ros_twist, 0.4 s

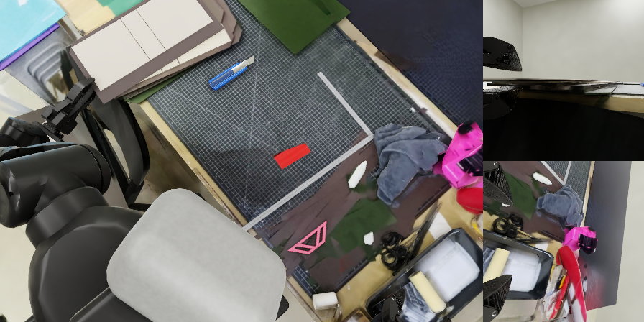R 379 -332 201, 79 22 -58, 27 -96 1, 92. L 127 619 24, 97 24 0, 0 1 -100, 19. Camera 149 -19 1024, 15 18 -97, 77 -64 0

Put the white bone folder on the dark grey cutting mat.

right_twist: {linear: {x: 0.000, y: 0.000, z: 0.000}, angular: {x: 0.00, y: 0.00, z: 0.00}}
right_gripper: {position: 0.092}
left_twist: {linear: {x: -0.033, y: -0.010, z: -0.001}, angular: {x: -0.01, y: 0.01, z: -0.01}}
left_gripper: {position: 0.028}
